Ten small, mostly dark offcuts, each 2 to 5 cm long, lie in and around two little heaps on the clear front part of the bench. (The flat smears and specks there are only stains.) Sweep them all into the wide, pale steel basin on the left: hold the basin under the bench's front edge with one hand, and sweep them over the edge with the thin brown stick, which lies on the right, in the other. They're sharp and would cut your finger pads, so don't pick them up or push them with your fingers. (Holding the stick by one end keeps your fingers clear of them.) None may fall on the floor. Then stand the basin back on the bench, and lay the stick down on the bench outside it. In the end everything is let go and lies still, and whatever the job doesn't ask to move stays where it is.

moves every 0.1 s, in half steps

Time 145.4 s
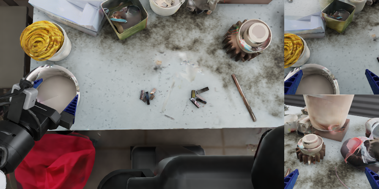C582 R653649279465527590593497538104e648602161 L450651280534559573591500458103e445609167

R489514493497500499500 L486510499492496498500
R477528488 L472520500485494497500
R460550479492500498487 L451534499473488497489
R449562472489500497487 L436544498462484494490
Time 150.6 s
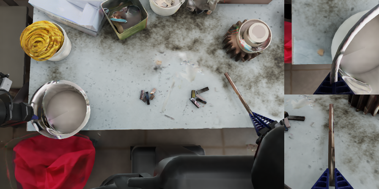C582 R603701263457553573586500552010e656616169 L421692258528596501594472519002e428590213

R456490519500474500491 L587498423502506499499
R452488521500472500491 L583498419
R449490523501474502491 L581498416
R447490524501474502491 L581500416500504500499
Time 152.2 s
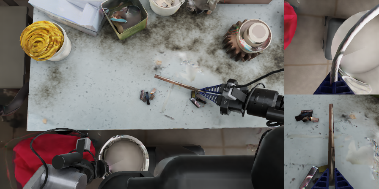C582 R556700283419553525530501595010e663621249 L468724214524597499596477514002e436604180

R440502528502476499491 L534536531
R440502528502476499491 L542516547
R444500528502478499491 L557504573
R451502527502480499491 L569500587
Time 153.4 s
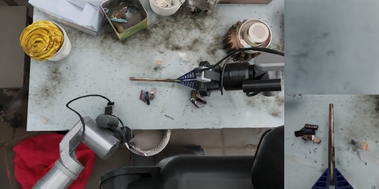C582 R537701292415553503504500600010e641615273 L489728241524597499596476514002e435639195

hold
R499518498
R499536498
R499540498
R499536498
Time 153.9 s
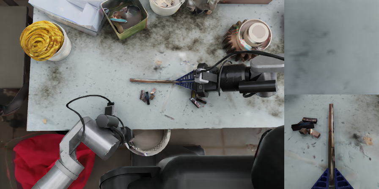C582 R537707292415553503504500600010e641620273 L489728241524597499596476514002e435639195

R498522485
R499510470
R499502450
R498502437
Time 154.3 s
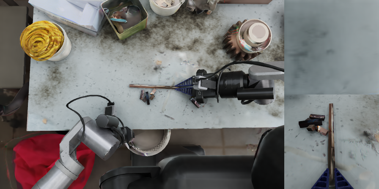C582 R536709285415553504504500600010e643624270 L489728241524597499596476514002e435639195

R497502428
R498502429
R498502429499500498491
R498502429
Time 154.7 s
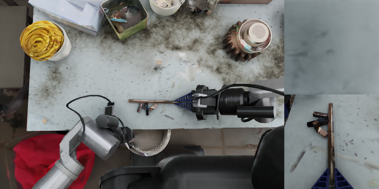C582 R535709273416553504504499600010e647628266 L489728241524597499596476514002e435639195

R498502429
R500502433
R500502437
R500502440
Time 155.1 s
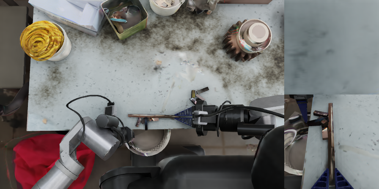C582 R535709258416553503504499600011e651635259 L489728241524597499596476514002e435639195

R499502443
R500502444
R497502448
R499502450
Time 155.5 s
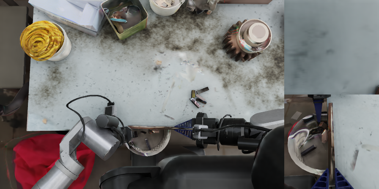C582 R535709248416554504504499600011e653639253 L489728241524597499596476514002e435639195

R512486477
R524472502
R543460530502502499490 L513500502
R557454543 L526500501
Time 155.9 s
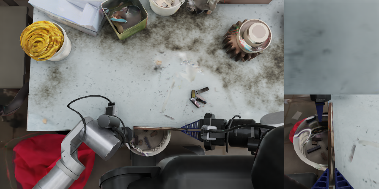C582 R540704248416554504505500600011e657634252 L490728241524597499596477515002e436640195

R569472559500504500490 L549498504
R575490569501506502490 L560498504500504500499
R581502575502508499490 L577498506501506497499
R581502575502508499490 L582500505502506499499
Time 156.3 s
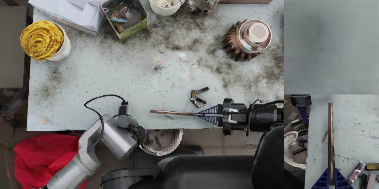C582 R555700261416553507508501600011e665618248 L501728241523597498596477513002e441650199

R580502574502508499490 L586498505500506500499
R583504574502508499490 L586498505499506498499
R581502575502508499490 L586498505501506497499
R582502577502508499490 L581502504500506500499
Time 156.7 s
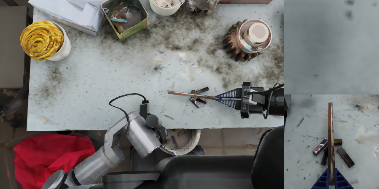C582 R573700278416553512514501599010e667609245 L521728242524597497597477510002e453664207

R575502569502506499490 L571500503
R572502564501506497491 L560500504500504500499
R553502548 L540502502e521514536
R535502533e504508491 L529502502e505504536
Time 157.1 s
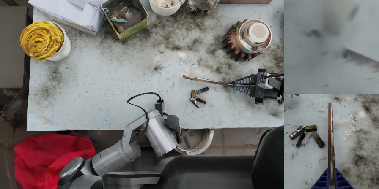C582 R585701289417553514517501598011e667607245 L532728242524597497597477508002e462670213

R515500514e504510491 L511502503
R506500506 L504500502
hold
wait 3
R500520500
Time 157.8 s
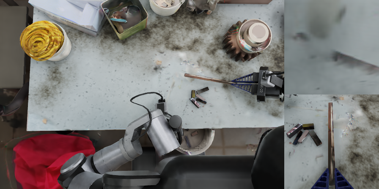C582 R587701290417553515517500598011e667609244 L533728243524597497597477508002e462670216

R500540500
R498542497499502498490
R500536496
R496520477
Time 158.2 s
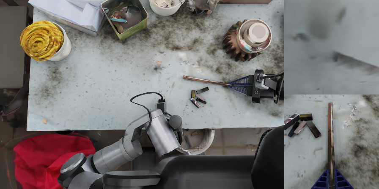C582 R587709289417554515518500598011e667613245 L533728243524597497597477508002e462670216

R493508460
R489500442
R486500432
R484500426
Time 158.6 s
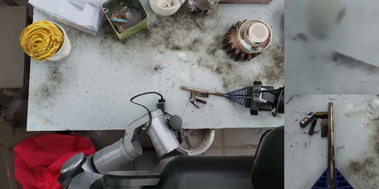C582 R584709277417554515518499598011e669613239 L533728243524597497597477508002e462671216

R484500426
R487500426
R487500426
R486500429497498499490
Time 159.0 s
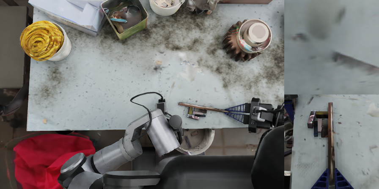C582 R582709264417554515518499598011e671613233 L533728243524597497597477508002e462671216

R487500431497496499490
R489500437499492498490
R490500439499490498490
R491500445500488500490e504502484
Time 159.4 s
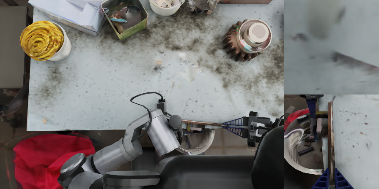C582 R579709250417555509511499599011e672612228 L533728243524597497597477508002e462671216

R492502447498488501490
R508486479
R524468505
R528460544
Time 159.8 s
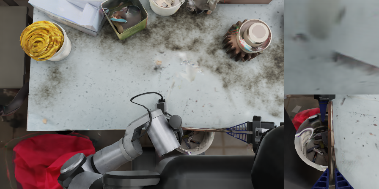C582 R582706246416555506507500600011e673608227 L533728243524597497597477508002e462671216

R523456567500502500490
R505472588503504501490
R487492593504506502490
R483498570
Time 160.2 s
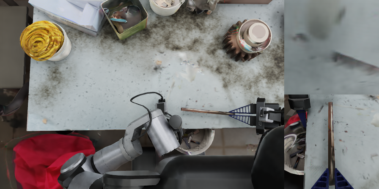C582 R582701263416554509511501599011e672606231 L533728243524597497597477508002e462671216

R489500548
R494500522
R497500506e502506496
Re502506492
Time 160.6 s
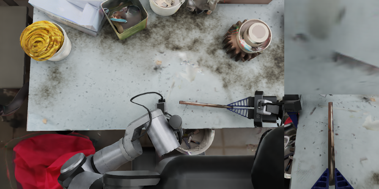C582 R582701268416554509511500599011e671607234 L533728243524597497597477508002e462671216

hold
hold
hold
hold
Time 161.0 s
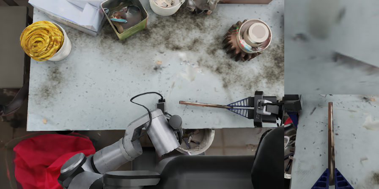C582 R581701268416553509511500599011e671608233 L533728243524597497597477508002e461670215

hold
R500510500 L478500499
R500522500 L457498497
R502528499 L422498497500496500499
R502530499 L400496496502494499499e408426461
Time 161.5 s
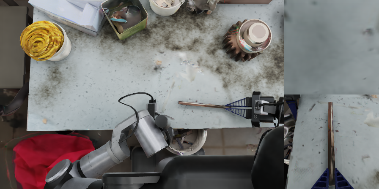C582 R581705268416553509511500599011e671611234 L522728242525597497597476509002e452663211

R502528499 L384496496501492502499e406408453
R500526500 L385494493500494500499
R501516502 L386496483500494500499
R500504500 L384498473499494503499
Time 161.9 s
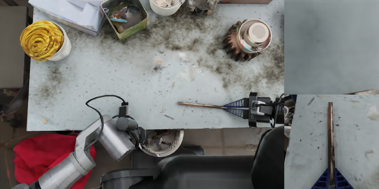C582 R581709268416553509511500599011e671615235 L499727240526597498596475513002e435641201

R500500500499502498524 L396500445
R500500500499502498524 L404502427e481382432
R503500501502500499519 L414502412e496386438
L414502409
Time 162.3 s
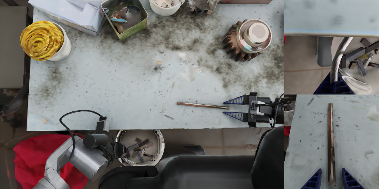C582 R581709268416554509511500599033e671614235 L481727226525597499596475513002e431618191

R506490499 L424498417
R509478499 L434496427
R511460498 L452472454
R513450499 L461448469498500501499
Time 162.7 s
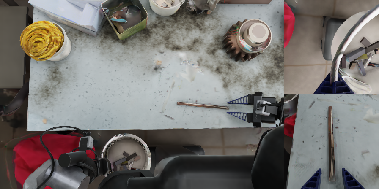C582 R584704267416554510511500599034e671609233 L469723215525597499596475514002e432598188

R513450499 L472418488501500497499
R512452500 L473400493
R509462499 L472394496499502498499e566408447
R504474500 L470392497e580430427
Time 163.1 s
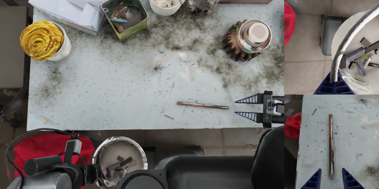C582 R586695267416554510511500599034e672601229 L464702214528596499595472514002e441579185

R502486499 L467410508
R500494500 L467426515
L454458536500500500499
L440484556
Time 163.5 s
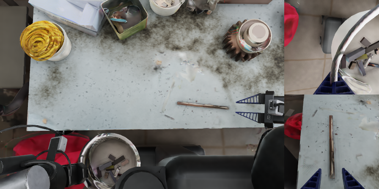C582 R587694267416554510511500599034e672600229 L457689219529596499595472514002e447574180

L427498577501498502499
L422502585
L418502590
L420502589499498503499
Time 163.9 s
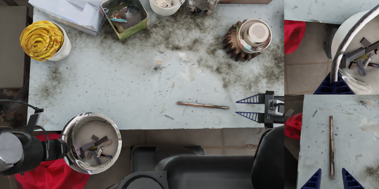C582 R586694267416554510511500599034e672600229 L442690236529596499595472516002e437580192

L421502590
L421502590
L418500590501496502499
L419502587
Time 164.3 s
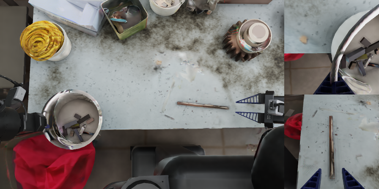C582 R586694267416554510511500599034e672600229 L426690255528596500595472517002e430586210

L419502587
L419502587
L425512578499496503499
L434522566
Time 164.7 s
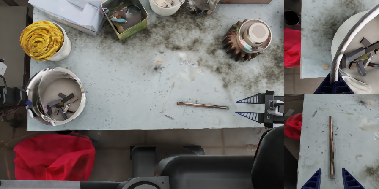C582 R586694267416554510511500599034e672600229 L413692273529596501594472517002e429593231

L457532530
L475536505
L490522494
L496508498
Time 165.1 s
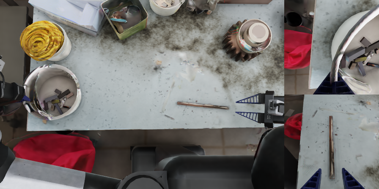C582 R586694267416554510511500599034e672600229 L409697276528596500594473518002e430598239

hold
hold
hold
L499500498500500500539
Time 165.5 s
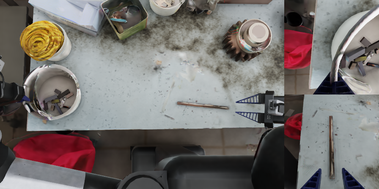C582 R586694267416554510511500599034e672600229 L409697276528596500594473519007e430598239

L499500498499500498539
L499500498500500500528
L497502499500500500509
hold
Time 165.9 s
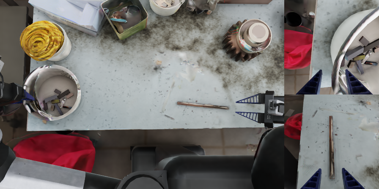C582 R586694267416554510511500599034e672600229 L408697276528596500594472519040e430599240

hold
hold
hold
L496482500
L491466501
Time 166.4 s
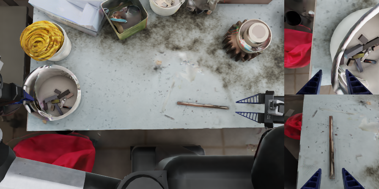C582 R586694267416554510511500599034e672600229 L408696275529596499594472518040e430599240

L483438503
L483420503
L488416507
L495420507
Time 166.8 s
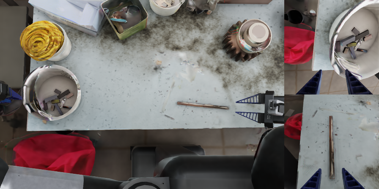C582 R586694267416554510511500599034e672600229 L405682275528596499594472519040e430594237

L500440507
L500460507
L499480503
L499494503
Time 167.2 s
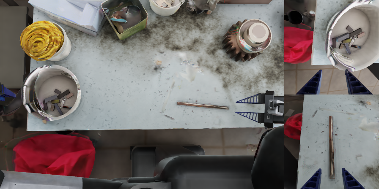C582 R586694267416554510511500599034e672600229 L405673275528596500594472519040e430592235

hold
hold
hold
hold
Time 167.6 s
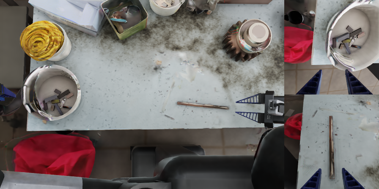C582 R586694267416554510511500599034e672600229 L405673275528596500594472519040e430592235

hold
hold
hold
hold
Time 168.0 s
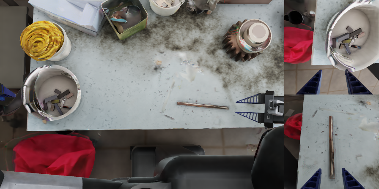C582 R586694267416554510511500599034e672600229 L405673276528596500594472519040e430592235

hold
hold
hold
hold
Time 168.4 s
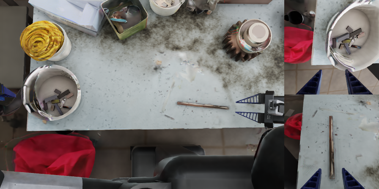C582 R586694267416554510511500599034e672600229 L405673276528596500594472519040e430592235

done
